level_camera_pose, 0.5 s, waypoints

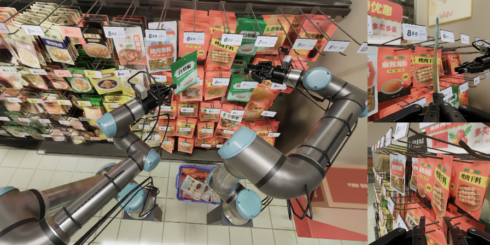R 318 572 663, -80 24 55, 55 -5 83, 30. L -29 550 518, 73 9 68, 69 0 -73, 1. Camera 1941, 2 85 53, 100 -2 0
R580643416420524555555495583030 L493638379573509568569500427001

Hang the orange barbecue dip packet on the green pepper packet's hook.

R579647419419521554555500583030 L493638379573509568569500427000
